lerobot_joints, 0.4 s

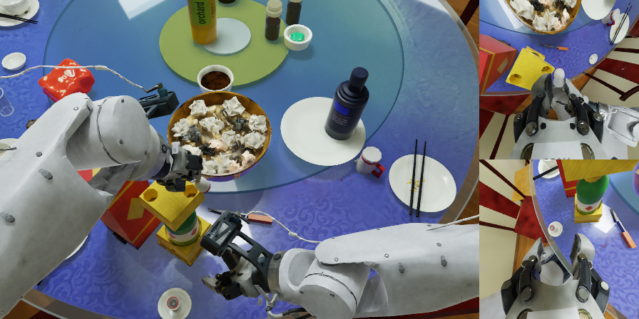R joints -137 62 152 -127 63 24 9, 330 87 204, 36 68 -63, 70 -65 -30, 52. L joints 125 60 -136 -85 -71 19 -62, 470 101 321, 23 -38 -90, -18 -92 34, 21. Camera 137 77 900, 51 -9 -85, -18 -98 0
{"right_j1.pos": -136.6, "right_j2.pos": 61.7, "right_j3.pos": 152.1, "right_j4.pos": -127.0, "right_j5.pos": 62.6, "right_j6.pos": 24.5, "right_j7.pos": 9.2, "right_grip.pos": 41, "left_j1.pos": 124.9, "left_j2.pos": 60.0, "left_j3.pos": -136.1, "left_j4.pos": -85.0, "left_j5.pos": -71.5, "left_j6.pos": 19.1, "left_j7.pos": -61.9, "left_grip.pos": 17}

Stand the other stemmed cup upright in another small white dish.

{"right_j1.pos": -136.5, "right_j2.pos": 46.3, "right_j3.pos": 147.6, "right_j4.pos": -127.4, "right_j5.pos": 55.8, "right_j6.pos": 12.7, "right_j7.pos": 11.4, "right_grip.pos": 42, "left_j1.pos": 127.2, "left_j2.pos": 52.5, "left_j3.pos": -137.7, "left_j4.pos": -88.9, "left_j5.pos": -77.2, "left_j6.pos": 16.6, "left_j7.pos": -56.7, "left_grip.pos": 0}
